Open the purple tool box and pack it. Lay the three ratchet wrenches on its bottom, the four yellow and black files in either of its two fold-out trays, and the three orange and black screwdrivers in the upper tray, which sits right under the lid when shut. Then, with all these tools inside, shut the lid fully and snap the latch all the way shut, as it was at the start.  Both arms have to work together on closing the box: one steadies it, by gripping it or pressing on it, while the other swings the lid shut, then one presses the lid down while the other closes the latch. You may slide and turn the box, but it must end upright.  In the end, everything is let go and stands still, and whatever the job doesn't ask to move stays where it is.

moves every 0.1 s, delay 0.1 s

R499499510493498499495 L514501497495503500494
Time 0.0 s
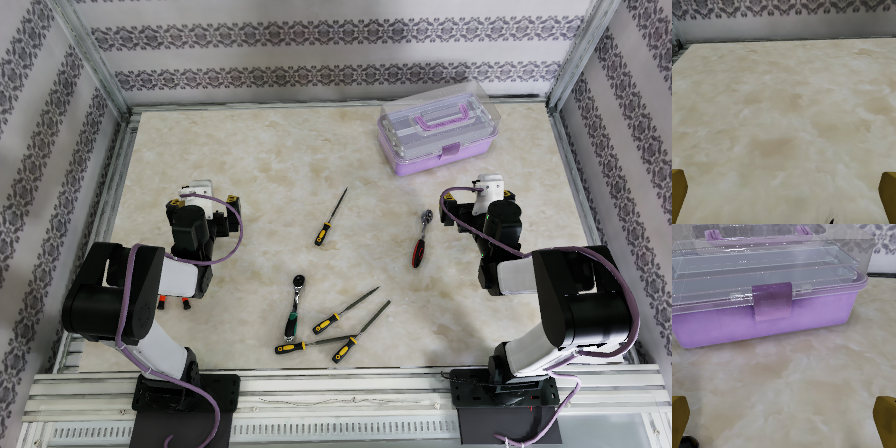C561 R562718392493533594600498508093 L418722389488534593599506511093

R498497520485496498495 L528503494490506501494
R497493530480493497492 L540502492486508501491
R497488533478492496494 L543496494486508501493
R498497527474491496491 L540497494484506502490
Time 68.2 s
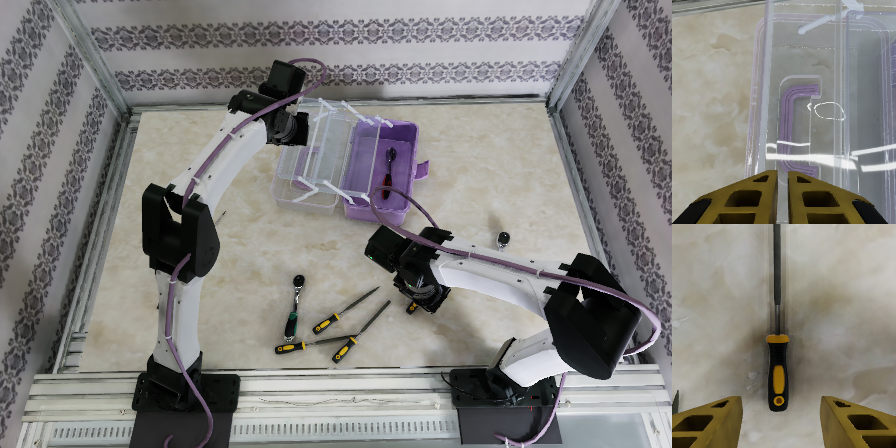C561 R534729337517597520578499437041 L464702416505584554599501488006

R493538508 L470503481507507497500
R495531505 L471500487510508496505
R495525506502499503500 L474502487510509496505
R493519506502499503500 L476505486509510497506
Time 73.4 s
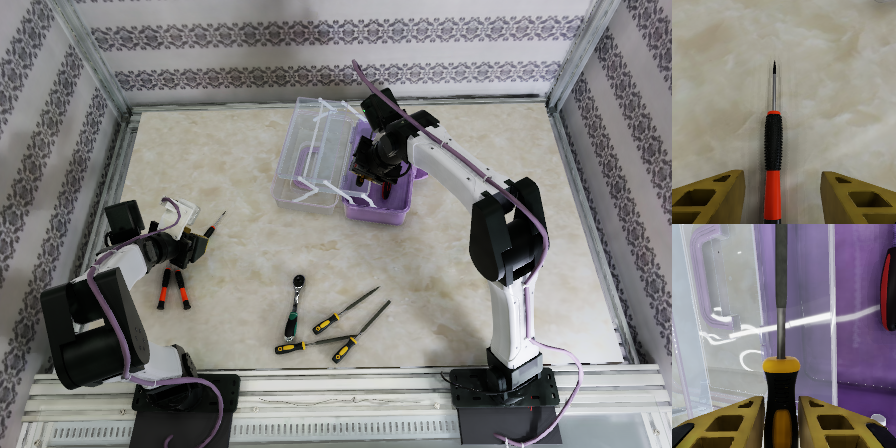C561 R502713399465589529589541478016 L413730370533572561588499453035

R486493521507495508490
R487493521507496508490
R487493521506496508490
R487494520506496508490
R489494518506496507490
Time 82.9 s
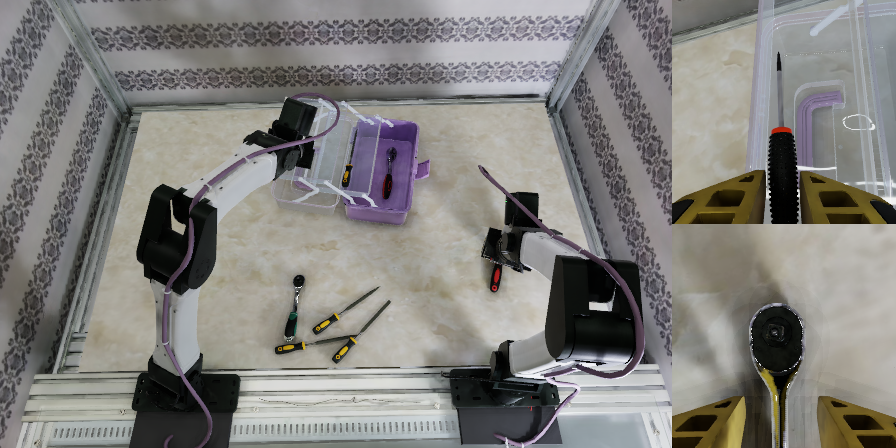C561 R582741367514591539594500467036 L465711418496572569597518487019

R498513497 L495498493
R498512497499498501465 L496484491
R497510498498498501465 L497470489
R497508498497499501486 L493463482499499499500
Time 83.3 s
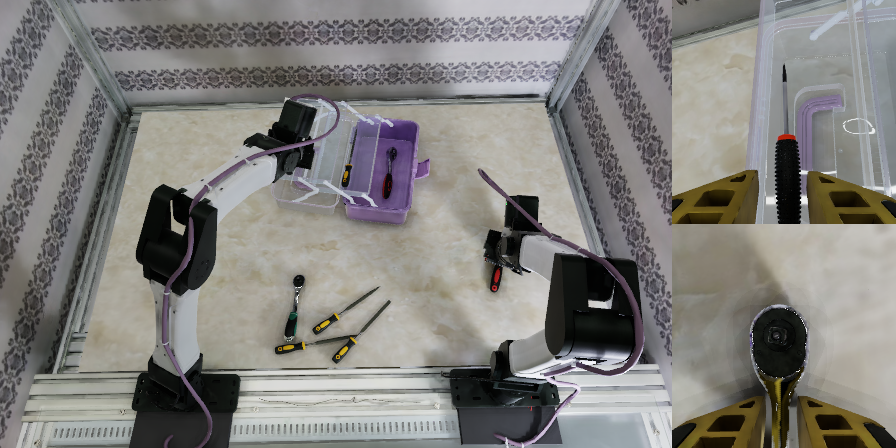C561 R582743367514590541595500468014 L465711418496571570598518487022

R498505499497499502487 L489456477499497498500
R498498499497499502487 L484463471499494496500
R498491499497499501487 L480473467498493496500
R498478499497499501490 L475486463497492496500
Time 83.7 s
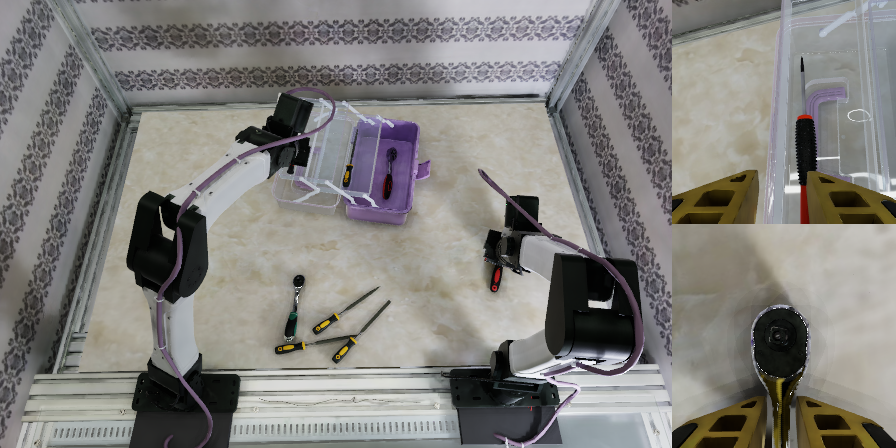C561 R582743367514590541595500468014 L462704414495573569598517490022

R497464500497499502490 L471501457495492497500
R493454508 L468508456495491497500
R488452514500498503490 L468507458496491497500
R479461516498497505490 L468503460497491496505
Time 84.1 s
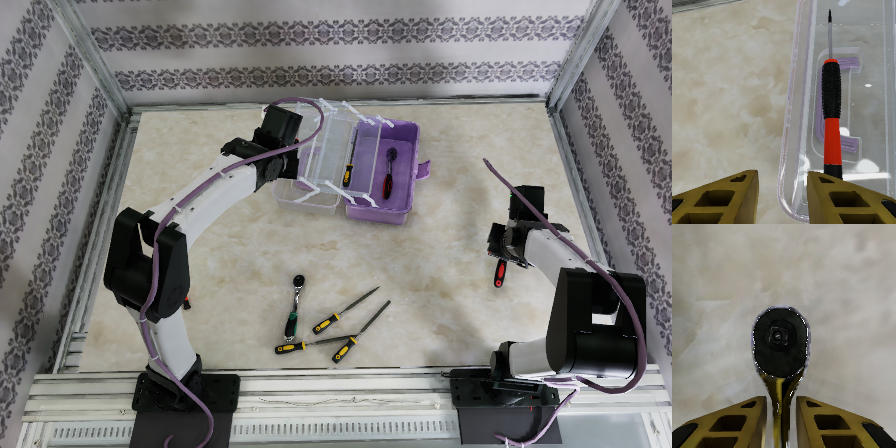C561 R582734368514591540595500468014 L456705402492576564599514496022

R471470517496497506490 L467501462497490496505
R465475520496497508490 L465503462497490496500
R463480522496498509490 L464506461497490496500
R463483522495499509490 L465509460496490497500
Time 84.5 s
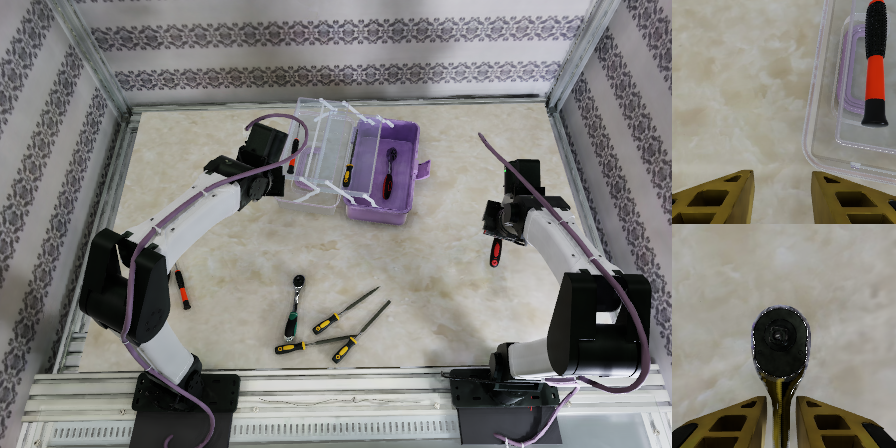C561 R576723374510590541596502472014 L449707392489578561599510504026

R462483523496499509490 L466510460496491496500
R461483524496499510490 L467511460496491496500
R462483525496499510490 L467513459495491496500
R461486525496499510490 L469513459495491496500
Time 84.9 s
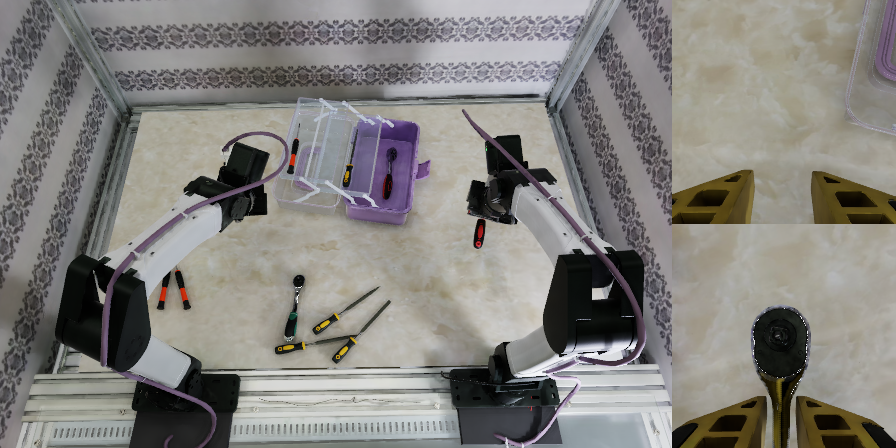C561 R566717382504591540596507474014 L440710381486580558599509513026

R459488525496498510490 L471515459495492495500
R458491525496498510490 L472517458494492495505
R457493525496498510490 L472518457494492495505
R457495526496498510490 L473519458494493495500
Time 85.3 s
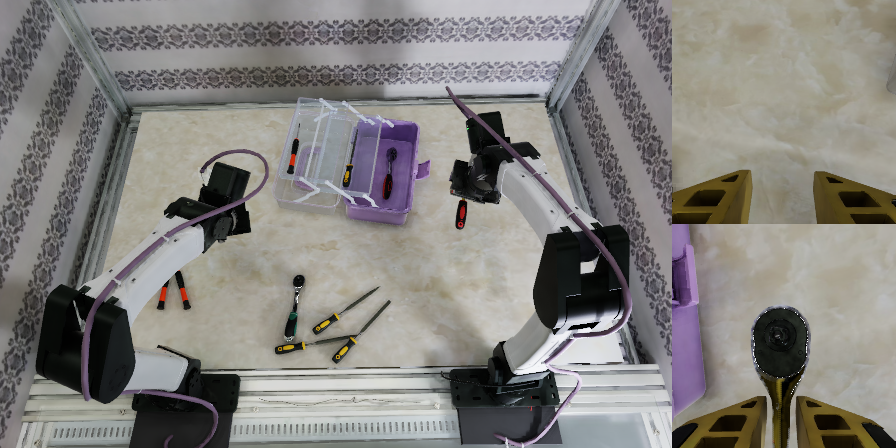C561 R556713390497592539596513477014 L431713371482583554597507521029

R457497526496498510490 L474520457494493494500
R456500526496498510490 L474521457494493494500
R456502526496497510490 L476522457493493494500
R455504525496497510490 L476522457493493494500
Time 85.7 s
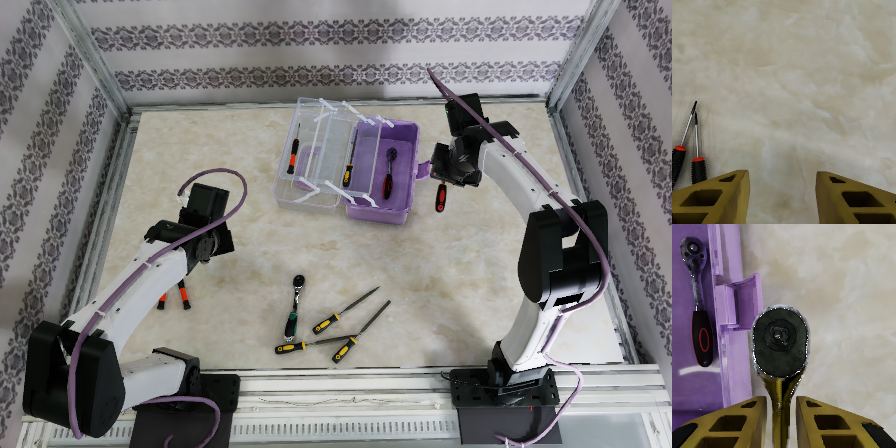C561 R546712399491592538596518479014 L423717360481585549595505529031

R455505525496497511490 L477523456493494494500
R466505516496498509490 L485519466494496495500
R468505515496498508490 L488518468494498496505
R469505514496498508490 L490518471494499496505
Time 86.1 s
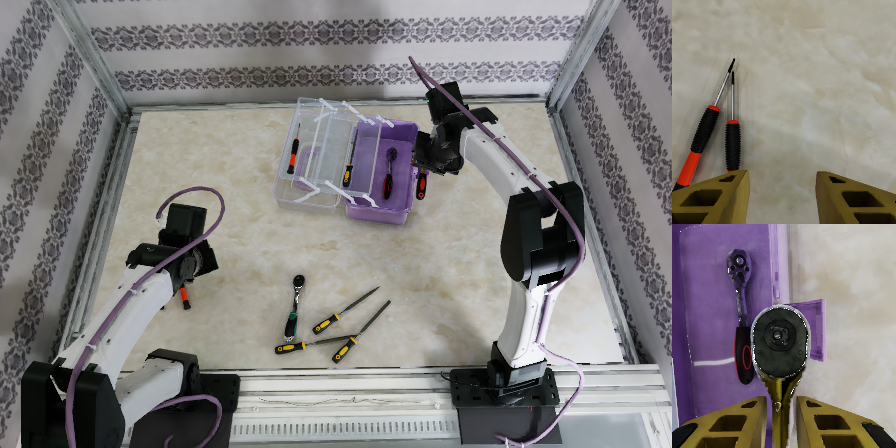C561 R537714406484592537595524481014 L416721351479587545593502538032

R467504517497498508490 L488519468494498496500
R472505511497498507490 L492516474495500497500
R474505507496498506490 L495514476495501497500
R476504507496498506490 L496514478495502497500
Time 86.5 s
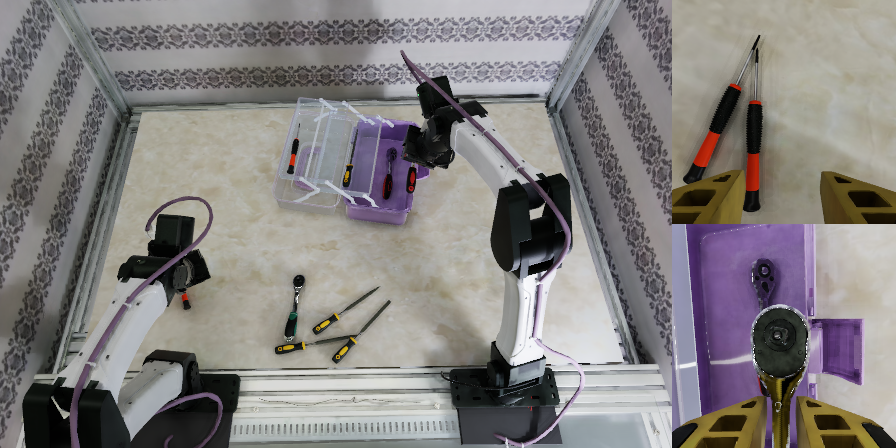C561 R531714411480591536595527482014 L412724346479588543591501542035

R476504509497498506490 L495515477495501497500
R476505507497498505490 L496515478495502497500
R478506505496499505490 L498514480495502497500
R478505505496499505490 L498514481495502497500
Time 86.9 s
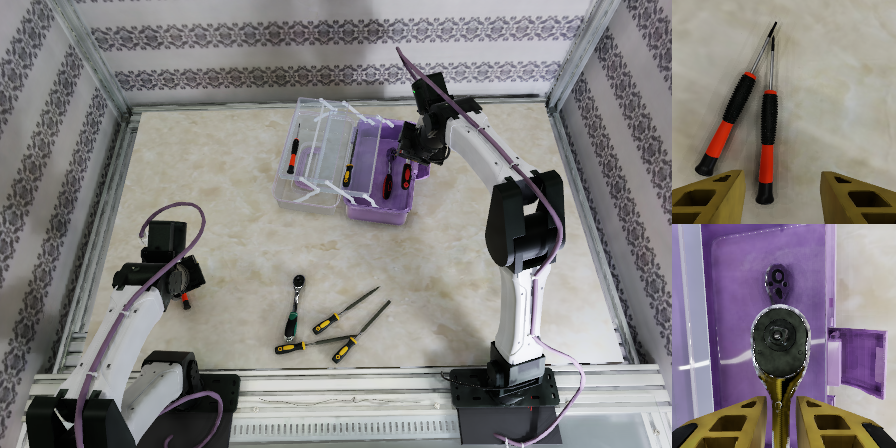C561 R528715413478591536594529483014 L409725343479589541589501545035

R478505505496498505490 L499514481496502497500
R479505504496498505490 L499514481496502497500
R481505502496498505490 L501512483496503497500
R483505500496499504490 L502511486496503498500
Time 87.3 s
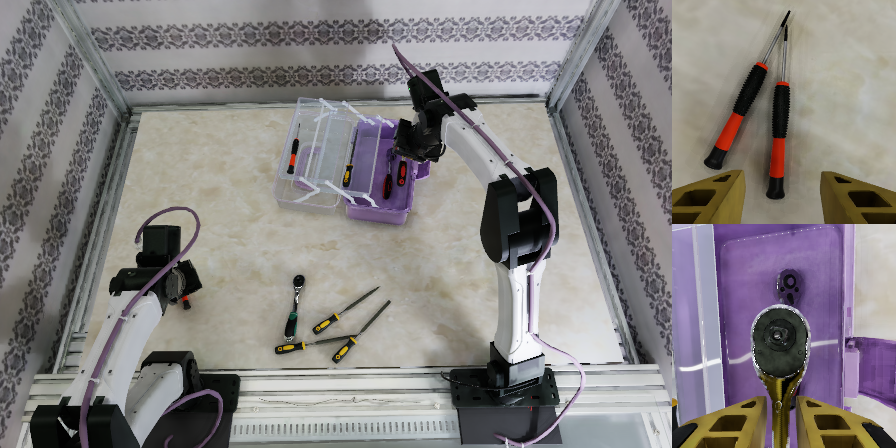C561 R526715415477591536594530483014 L408726341479589540589501546035

R485505499497499504490 L503511487496504498500
R485505499497499504490 L504510487497504498500
R485505500497499504490 L504510487497503498500
R485505500497499504490 L504510488497503498500
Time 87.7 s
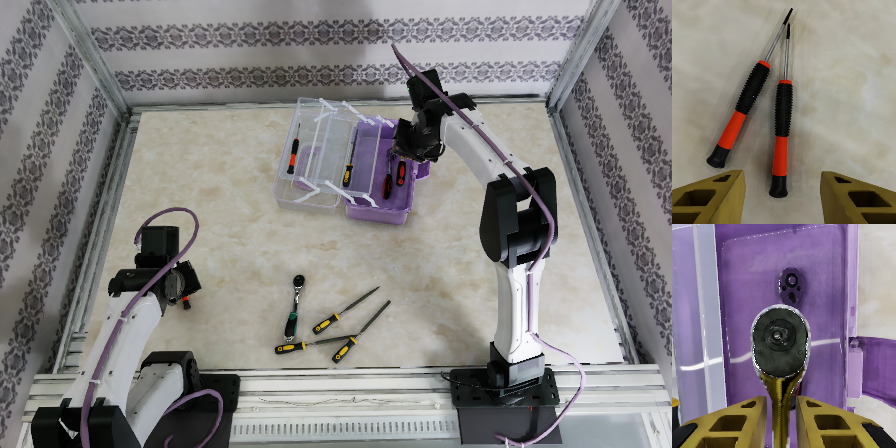C561 R526715415477591535594531483014 L408726340479589539589501545035

R487504500497499503490 L503509490497503498500
R491502499 L502505494498502498500
R497500499 L501502497
hold
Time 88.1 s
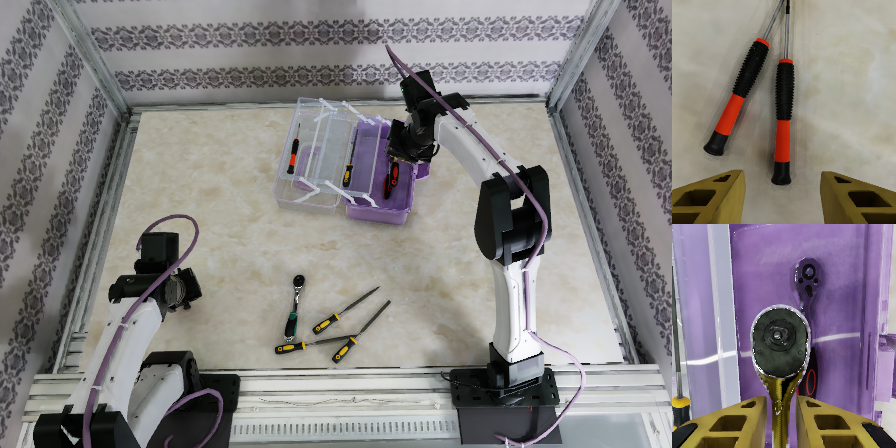C561 R522716415474591533593533483014 L409729337482591537590501543035

hold
hold
hold
hold
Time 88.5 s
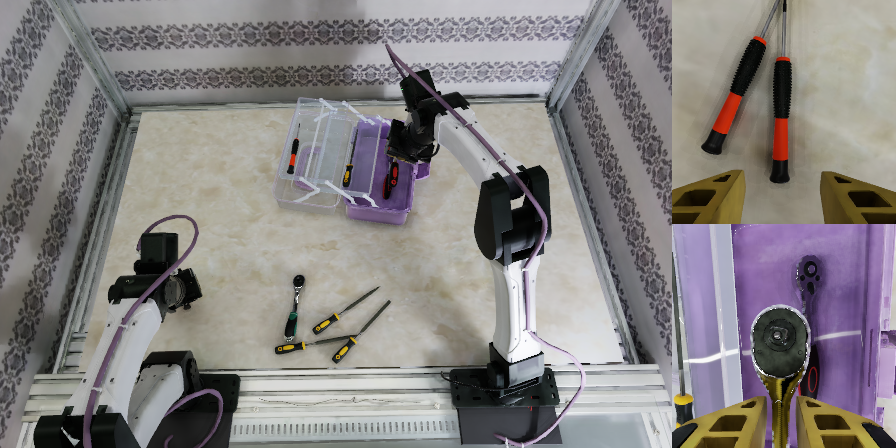C561 R522716415473591532593533483014 L409729337482591537590500543035

R504499503501498500490 L499508511
R507498505 L498515522
R502507507 L497523523501501500500
R499517508500497499490 L496527522504502500500
R497528507 L496521518507502501500
R494531507 L497513519509502501500
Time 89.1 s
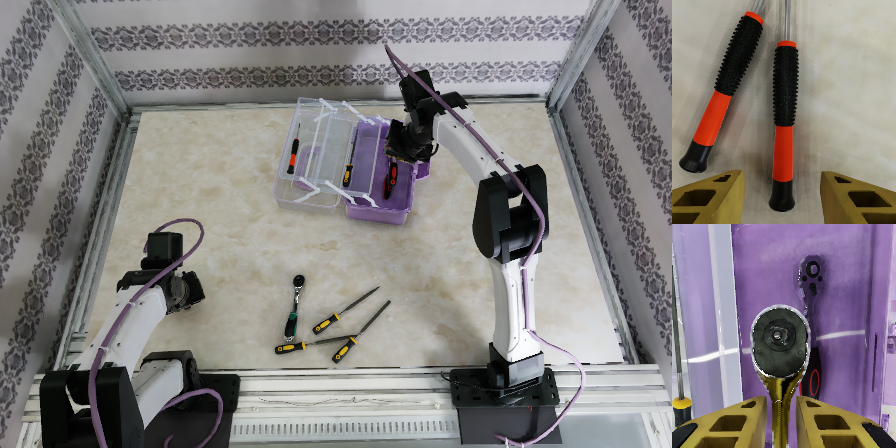C561 R521718415473591530593533483014 L408738338483594530590503543035

R491530507503498500490 L497507519509502501500
R490532505504498500490 L497506516507501500500
R490537503503498500490 L498505515506501500500
R488540502 L499504514506501500500
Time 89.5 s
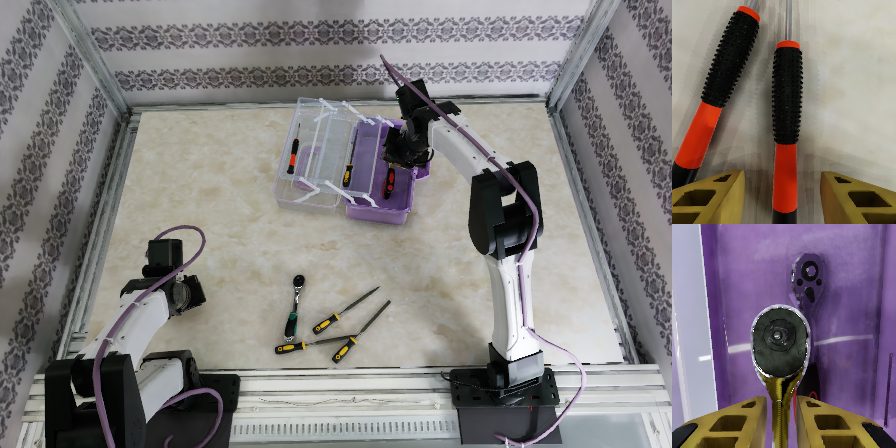C561 R520726417473591531593533483014 L407742339483593533591502542035

R489536501 L499504510505501500500
R492531500 L499505506504501501500
R496522498 L500506503503501500465
R499516497 L500506502502501500465
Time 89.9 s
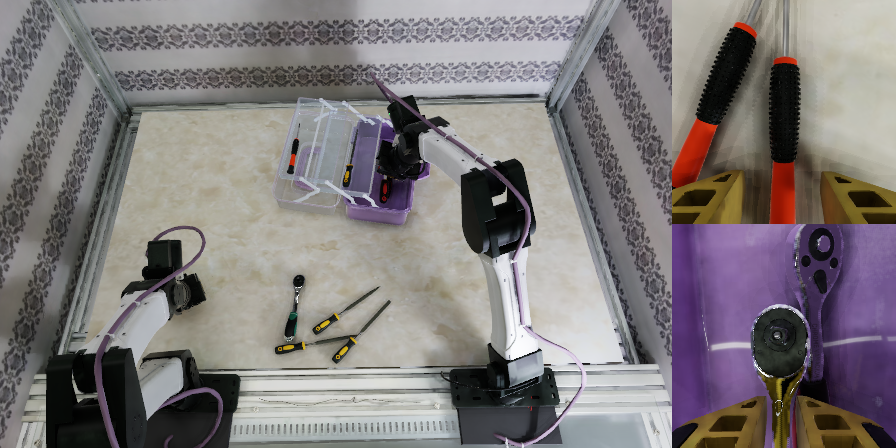C561 R517735416472591530593533485014 L407743341483591537591500541025

R501512495501501499514 L499505500500500501486
R503509492 L499503500499500500492
R505507488 L499496500499500500492
R505507485498501498491 L499489500499500500492
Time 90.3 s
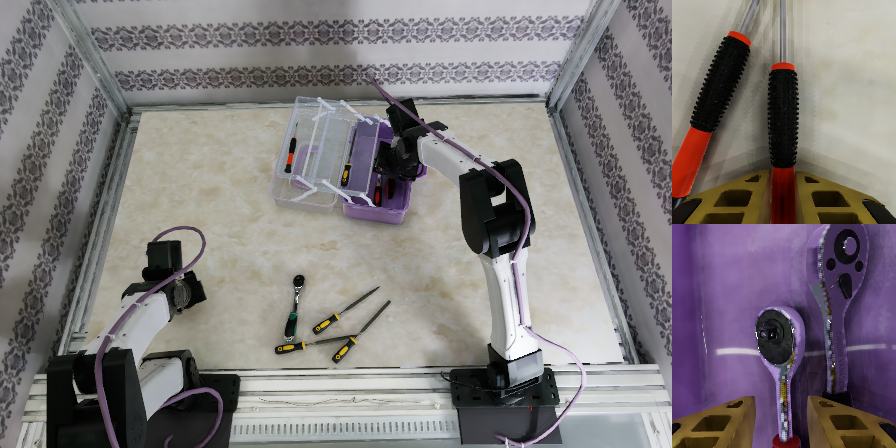C561 R516736418471590533593535486025 L407743342483591539591500541009

R510494484498501498491 L499475501
R514480483498500497494 L500460504
R517465485498500497500 L504451511501501500492
R518452487 L508451513501502500492
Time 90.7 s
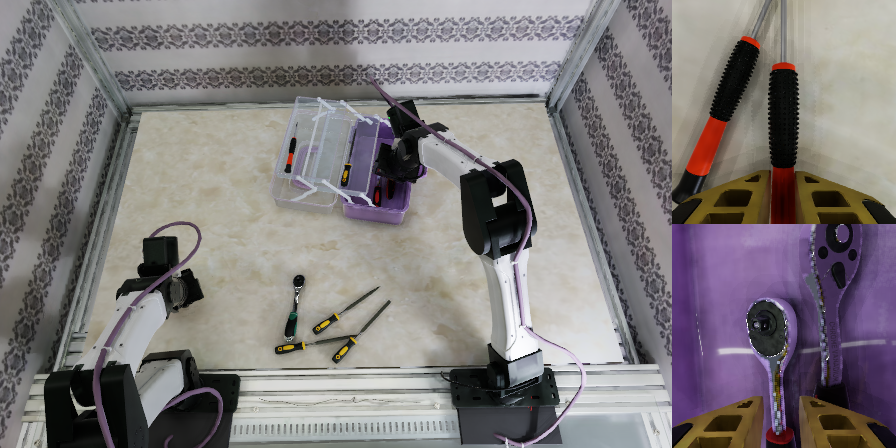C561 R517736416471590532593534485017 L407737341483591538591500541009

R517441491501498499500 L516459515499504499492
R517435495504497499500 L522464518498505499492
R509440488506490500500 L525467522498504498492
R500449479507483501500 L525469525499503498492
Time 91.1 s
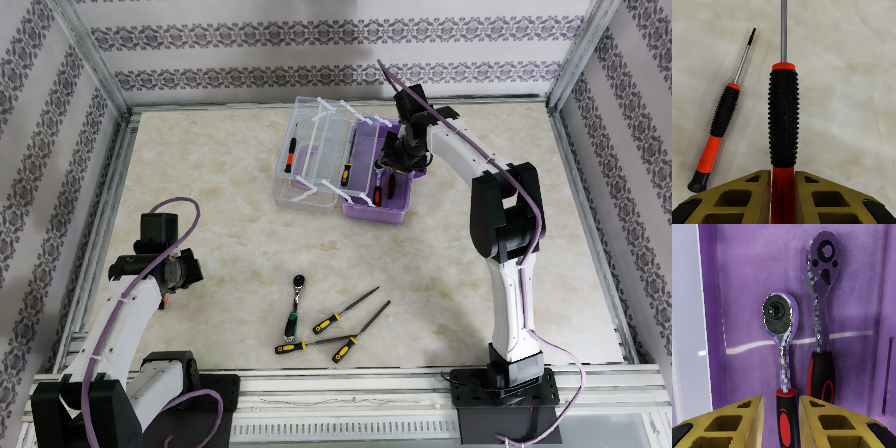C561 R520721415471590532593534487017 L412723348487591539594499534010

R497466467507476502500 L525471527500502498492
R498480460508473502500 L526472529501502498492
R496490455508471502504 L527474531501503498492
R492490461511470503500 L528475532501503498492
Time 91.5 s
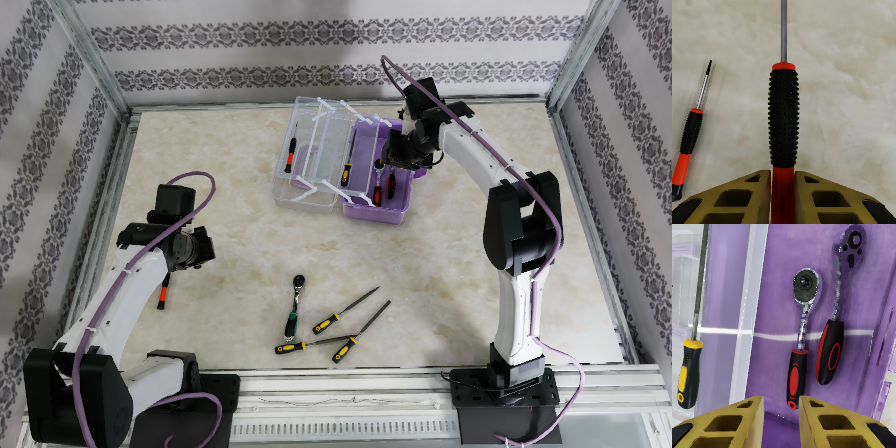C561 R519715406464589528593537505017 L419716355491592539596497528010

R487485468514470504500 L530478534501504498492
R485482469515470505500 L532481535501504497492
R484482468515469506500 L533484535501505497492
R483483466515469506500 L535486535502505496492
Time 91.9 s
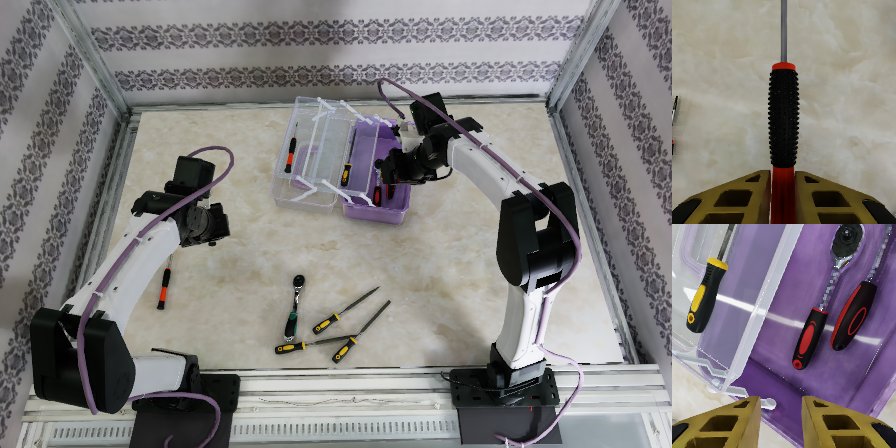C561 R518714396454586523587539530020 L427711365495592539597496522010

R482486464514469506505 L536487535502506496492
R482488462514469506505 L537488536502506496492
R483489462514469506500 L538488537502506496492
R483491462514469506500 L539488537501506496492
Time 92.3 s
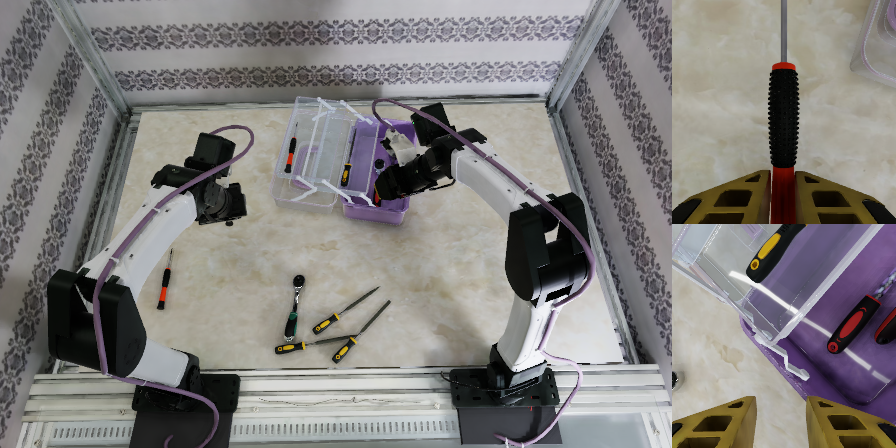C561 R513712385443581515572539557024 L437708377500591540599494514010

R483493461514468506500 L540489536501507496492
R483495460514468506500 L540490535501507496492
R484498459514469506505 L539491534501508496491
R485499459513469507505 L540491534500508496492
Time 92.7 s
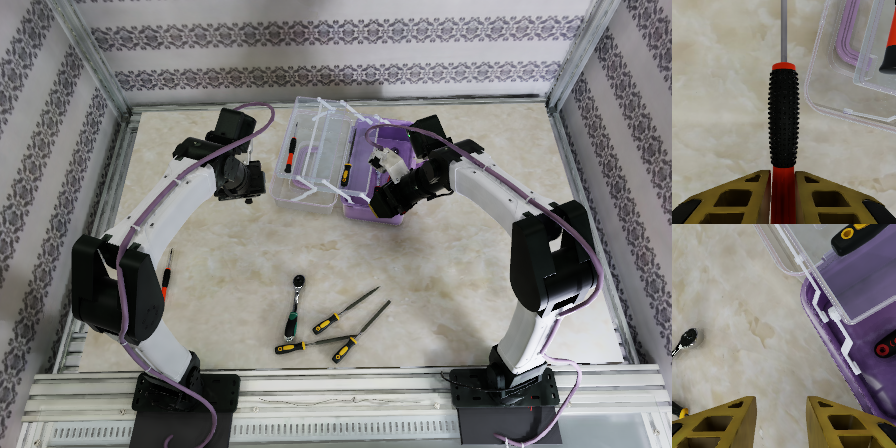C561 R509712376438578507554536576025 L446705386505591541599491509010

R486501459513469507500 L540491534500509496492
R486503459513469507500 L541492533500509496492
R487506458513469507500 L541494531500510497492
R487507457513469508500 L541495530499510497491
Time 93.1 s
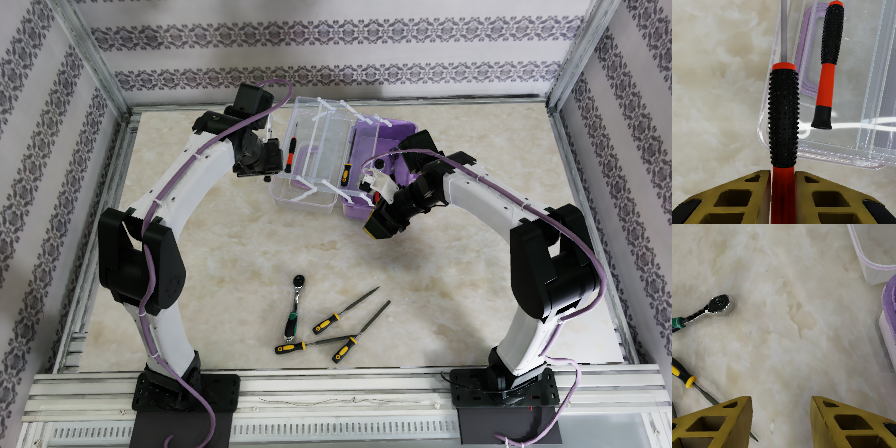C561 R505715366435575495530531590029 L455702398511590542599487502010

R487508458513470508505 L541496530499510497491
R487509458512470508505 L541496529499510497491
R487509458512470509500 L530500518499508499491
R488510459512470509500 L521503506498506500491
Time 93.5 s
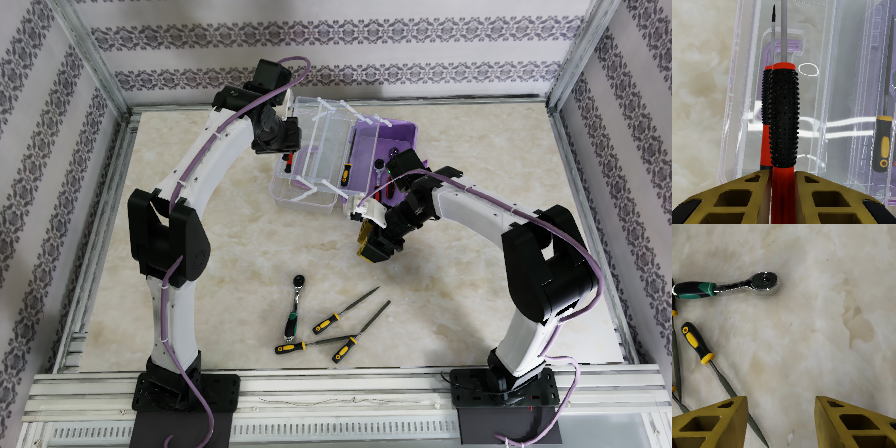C561 R501719355434574483502524597033 L465699409517589542599484494010

R489513458511470508500 L513506497497504500491
R490515457510470507500 L511505499498503500491
R494512467507478506500 L512504502500503499492
R497515469505480505505 L512503503
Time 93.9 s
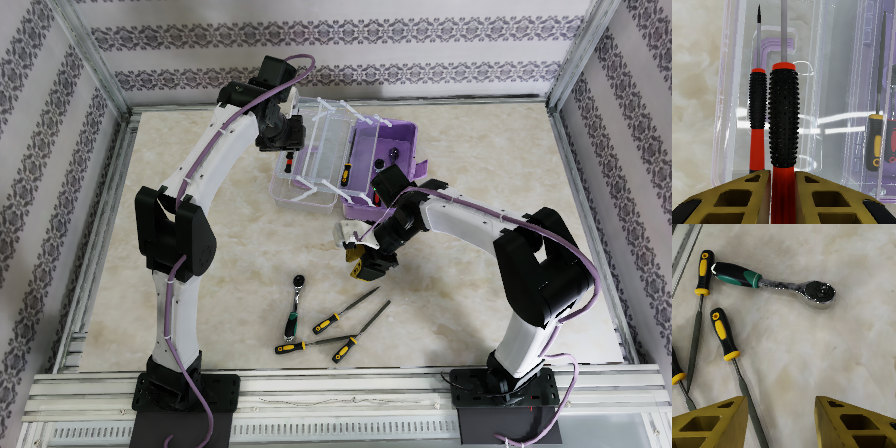C561 R496722345436572473474513596033 L466699409518590539598484493010

R498516471504481504505 L511503503
R498518470503481503500 L508502503
R499516473501485503500 L505500503
R501515475500487502500 L501498504
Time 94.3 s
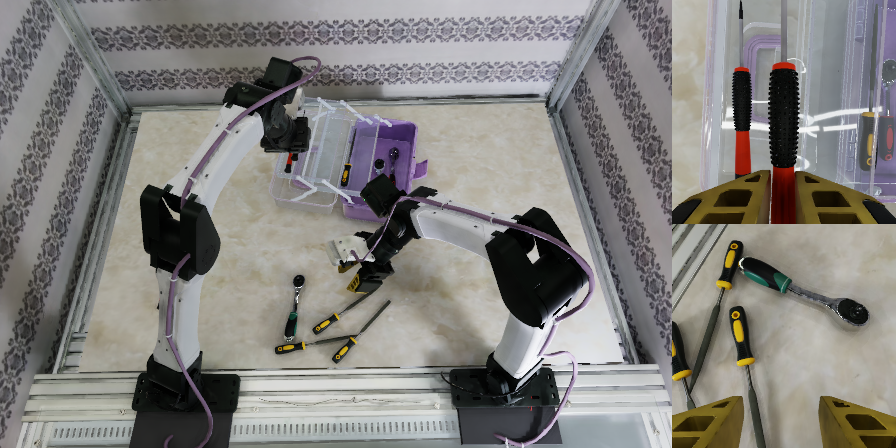C561 R494724340439572468459505591037 L469701409519591538598484490010

R503514477499489502500 L501497504
R502514476499489502500 L500498504
R502513477499490501500 L500499503
R503513477499490501500 L500500502
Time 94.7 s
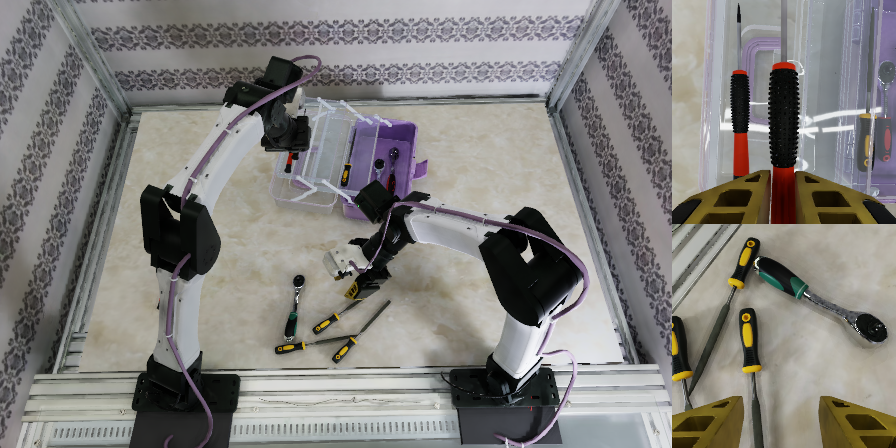C561 R492726337440572465451501587037 L469700409519590539598483490010

R503512478498491501500 L500500502
R504513478498491501500 L500500502
R505513480498492500500
R506511482497494500500
